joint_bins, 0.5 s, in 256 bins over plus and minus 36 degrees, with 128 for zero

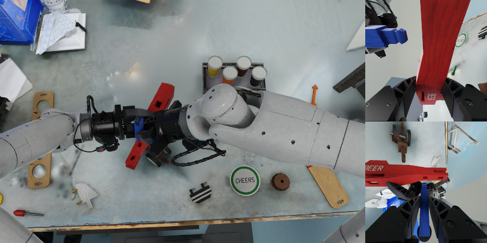R joints 50 -57 -39 -115 -46 -26 -11, 353 96 341, 12 73 -67, -89 38 26, 15. L joints -34 -52 80 -97 15 -43 60, 412 75 246, 11 -98 -13, -25 10 -96, 46. Camera 120 6 1026, 34 -2 -94, -5 -100 0

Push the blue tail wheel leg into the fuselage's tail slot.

127 127 127 128 127 129 127 0 128 128 128 128 128 128 128 0
